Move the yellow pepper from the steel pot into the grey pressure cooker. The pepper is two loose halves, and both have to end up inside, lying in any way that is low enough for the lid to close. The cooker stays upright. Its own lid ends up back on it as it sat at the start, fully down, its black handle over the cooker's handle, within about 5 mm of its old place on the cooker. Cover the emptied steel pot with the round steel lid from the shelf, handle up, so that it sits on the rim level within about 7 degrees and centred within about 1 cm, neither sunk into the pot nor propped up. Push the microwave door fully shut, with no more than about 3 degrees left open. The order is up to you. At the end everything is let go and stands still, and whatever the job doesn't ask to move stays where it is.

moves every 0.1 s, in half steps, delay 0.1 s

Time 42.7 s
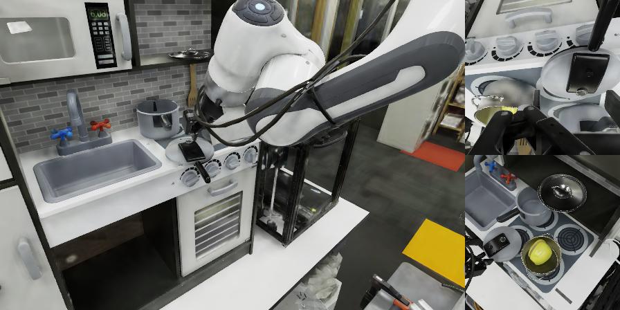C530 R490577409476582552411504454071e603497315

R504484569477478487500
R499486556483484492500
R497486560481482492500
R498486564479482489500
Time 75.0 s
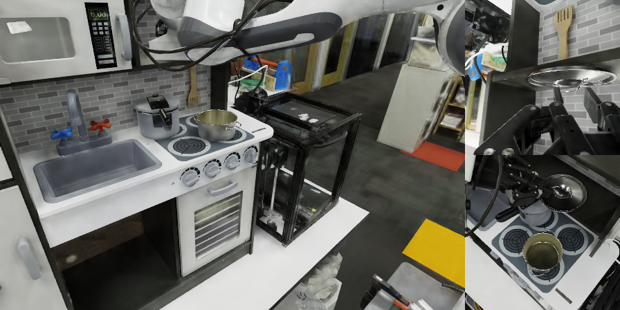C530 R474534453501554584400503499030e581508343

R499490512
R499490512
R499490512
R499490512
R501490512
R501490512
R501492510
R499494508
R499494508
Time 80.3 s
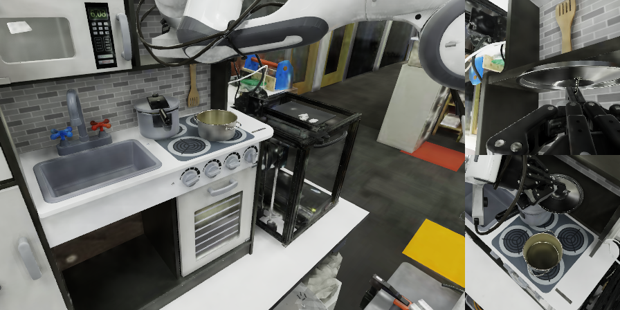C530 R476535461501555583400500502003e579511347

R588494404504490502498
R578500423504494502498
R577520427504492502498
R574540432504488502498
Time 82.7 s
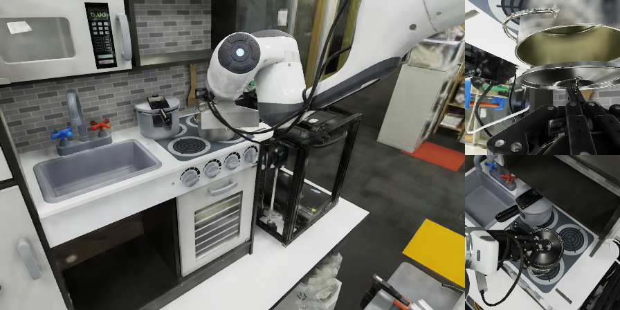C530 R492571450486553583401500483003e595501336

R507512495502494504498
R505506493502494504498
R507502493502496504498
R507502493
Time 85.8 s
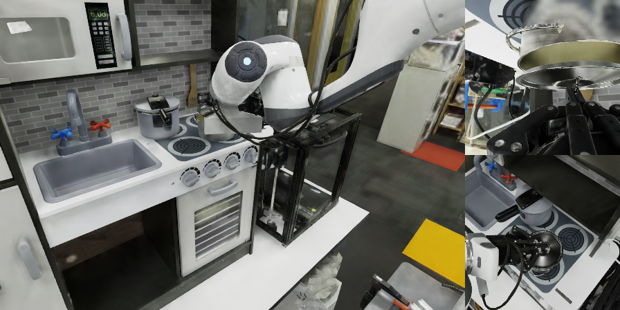C530 R494573449483553583402498481003e596501336

R491524505
R491522507
R491522507
R491520507
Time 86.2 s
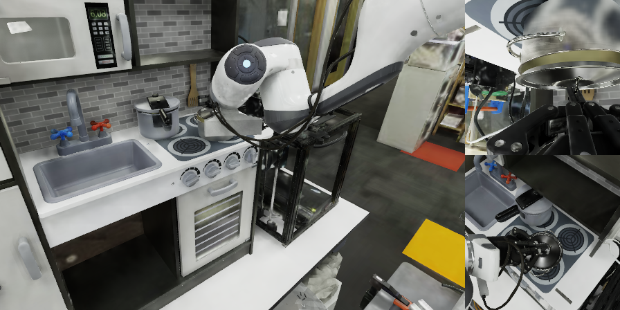C530 R494575449484554583402499481003e595501336

R491520507
R491520505496500500498
R491516505
R491514505
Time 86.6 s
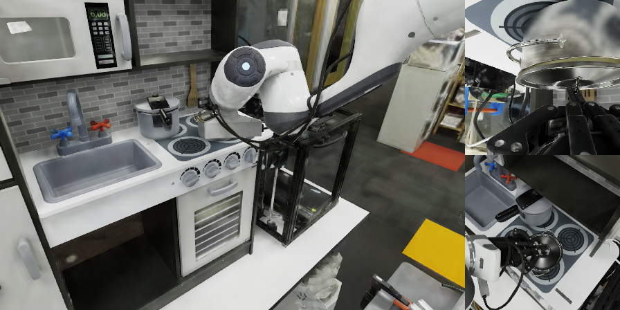C530 R494576449484554583402499481003e595501337

R491514505
R491514505
R491514505
R491514505
R491514505
R493514505
R495504505
R496504504
R498504502
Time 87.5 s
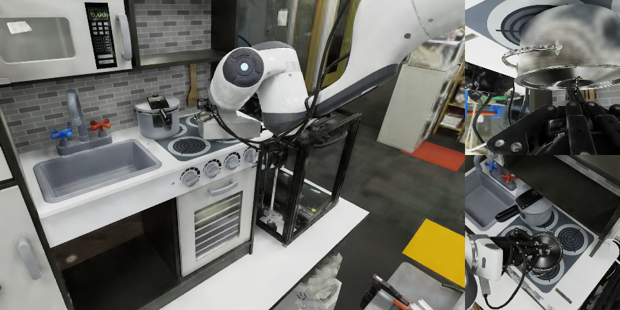C530 R493577450484555582402498482003e594501337

R498504502
R498504502
R498504502
R498504502
R498504502
R498504500
R500504500
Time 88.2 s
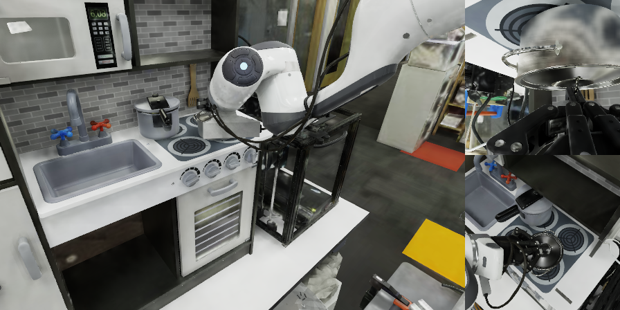C530 R493577450484555582402498482003e594502338

R500504498
R500504498
R500504498500500498524
R500504498500500498524
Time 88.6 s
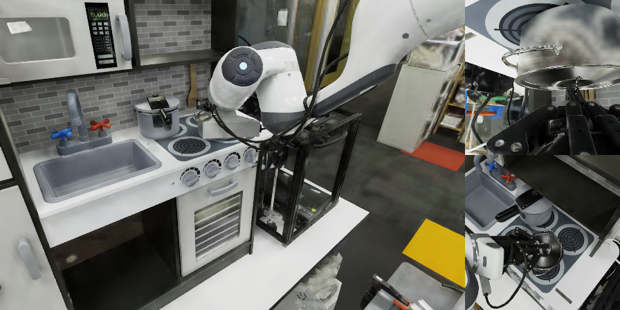C530 R492577450484555582402498481004e594502338

R500502498500500498521
R500492498502500500511
R502494496
R502494496
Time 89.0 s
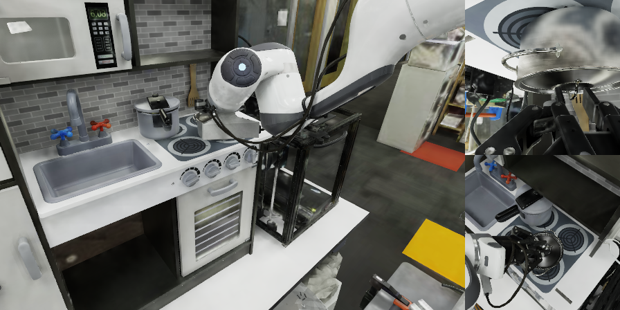C530 R492578450484556581402499481027e594502338

R502494496
R502494496
R502494496
R502494496
R502494496
R502494496
R505468489
R507442479502498500500
R512424453496488498540
R518412432491480495540
R524418412487472492540
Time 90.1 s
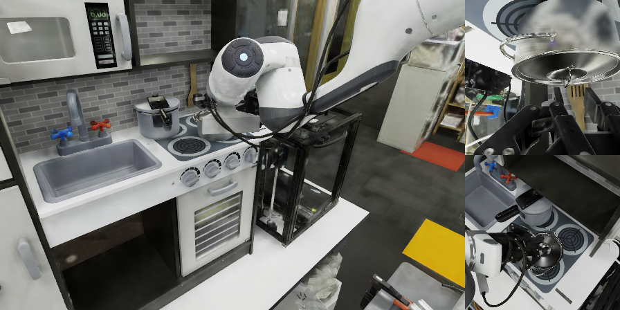C530 R491573448481557580402499478034e596501335

R533428405487470490540
R534448417489474491539
R536456420489474491529
R531462421489472493520
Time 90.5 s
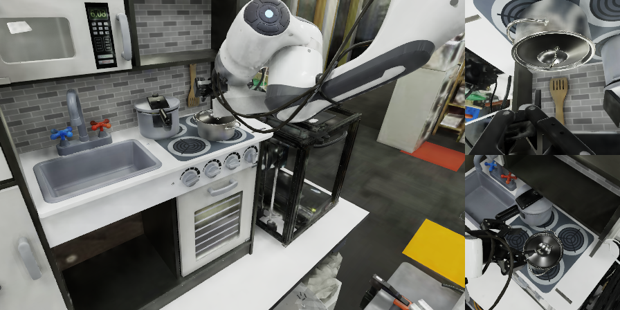C530 R492563436473564572406500465073e603498326

R529464427489474493510
R524472447493482495500
R524474452494484497500
R521480458494486497500
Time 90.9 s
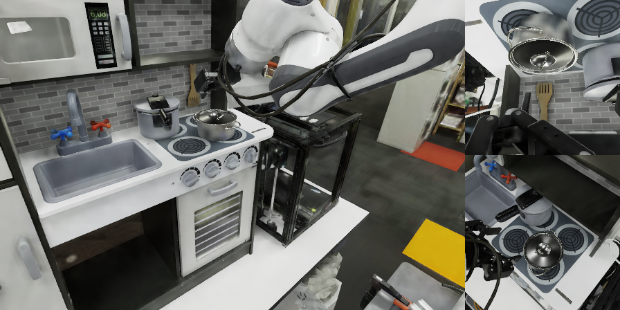C530 R495558426467569565411501453088e610497318

R519482462495486495500
R518482466495488495500
R518484470495490495500
R519486472495492495500
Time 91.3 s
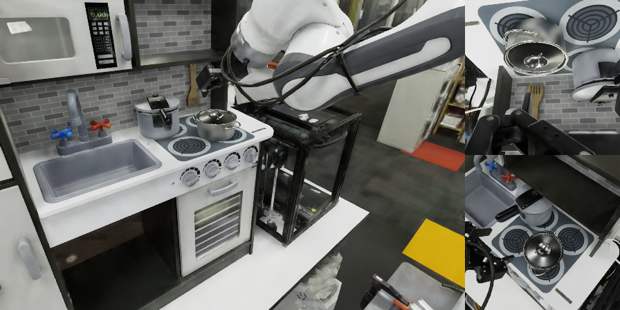C530 R495555422463570561415500447088e613497316

R519488472495494495500
R519488474495494495500
R519490474495494495500
R516492480496496498500
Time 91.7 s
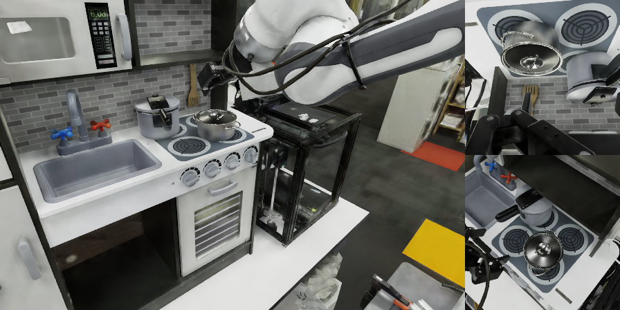C530 R495554420462572558417500445088e615497315

R516494484
R516498488
R515498490
R515498492
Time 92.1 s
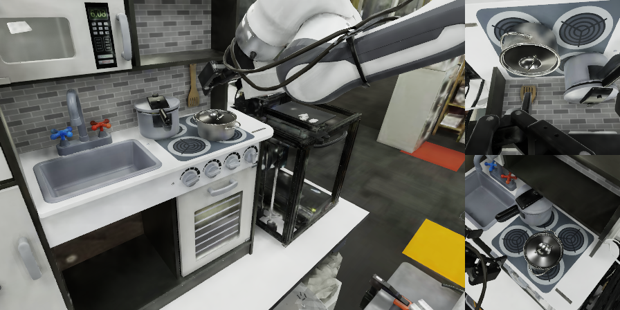C530 R496554418461572557417500444088e616497314

R513496491
R513496491
R511496491
R511498493
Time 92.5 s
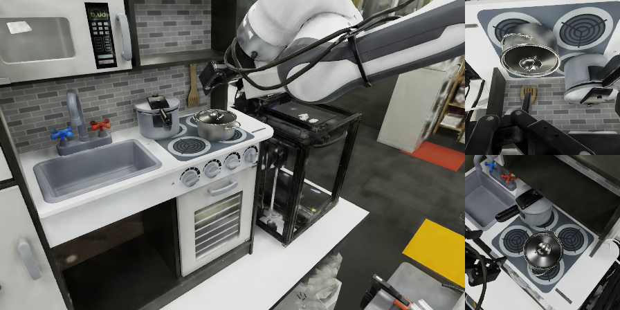C530 R496553418461572557417500444088e617497314

R509498493
R509498495
R506498497
R506500497
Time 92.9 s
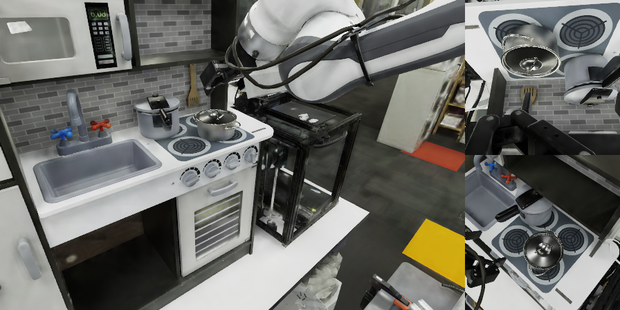C530 R497553418461572557417500444088e617497314

R506500499
R504500498
R504498498
R504498496
R504498496
R504498496
R504498498
R504498498
R504498498
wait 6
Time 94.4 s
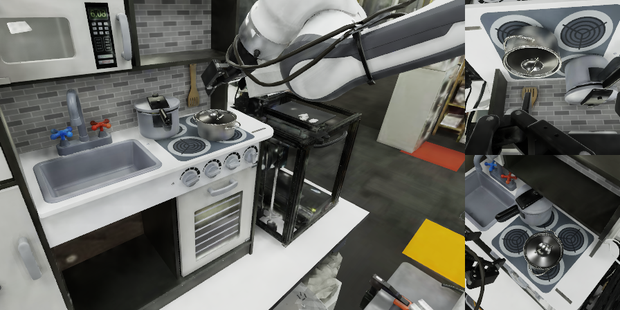C530 R498553418462573557417500444088e618497313

hold
hold
hold
hold
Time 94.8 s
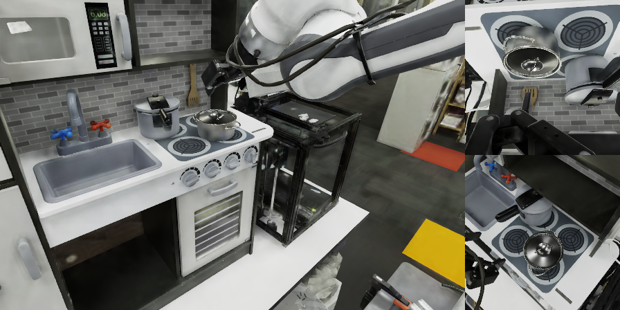C530 R498553417462573557417500444088e618497313

hold
hold
hold
hold
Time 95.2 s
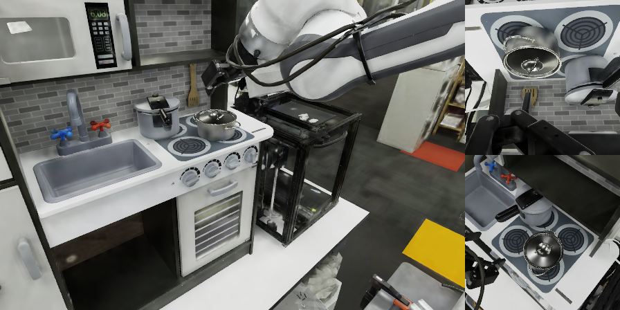C530 R498553417462573557417500444088e618497313

hold
hold
hold
hold
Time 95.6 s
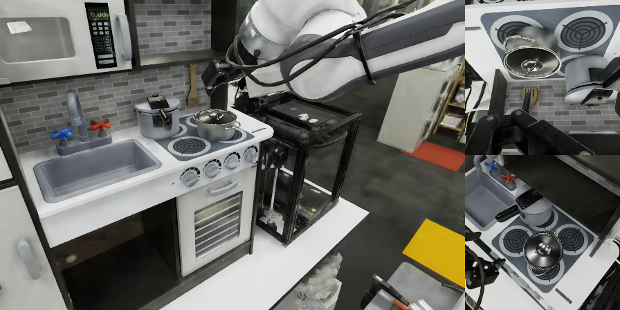C530 R498553417462573557417500444088e618497313

done
